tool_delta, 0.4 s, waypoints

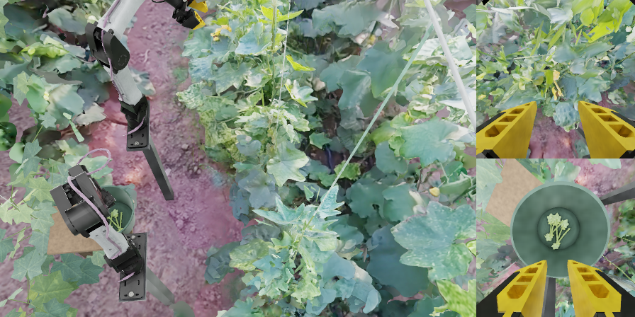R -489 1349 493, -11 99 10, 72 1 70, 29. L -129 980 1012, 73 68 -8, -10 -1 -100, 60. Camera 2046, -1 89 45, 100 2 0

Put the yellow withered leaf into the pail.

R464392440504495461501 L493500579500500499500
